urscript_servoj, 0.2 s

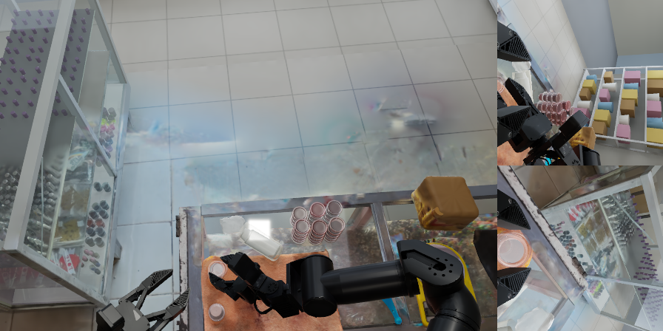R joints -87 -33 115 -122 -90 10 -37, 379 114 100, 44 63 -64, 82 -57 0, 46. L joints 126 54 82 -154 57 -22 -3, 298 194 278, 71 -64 -31, -67 -74 0, 55. Camera 75 42 1258, 48 0 -88, 1 -100 1
servoj([-1.5110, -0.5724, 2.0110, -2.1230, -1.5749, 0.1756, -0.6374]) # right
rq_move(140) # right
servoj([2.2039, 0.9449, 1.4311, -2.6916, 0.9934, -0.3801, -0.0544]) # left
rq_move(118) # left

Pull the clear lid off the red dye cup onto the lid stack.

servoj([-1.4994, -0.5563, 2.0130, -2.0968, -1.5671, 0.1699, -0.6301]) # right
rq_move(154) # right
rq_move(117) # left
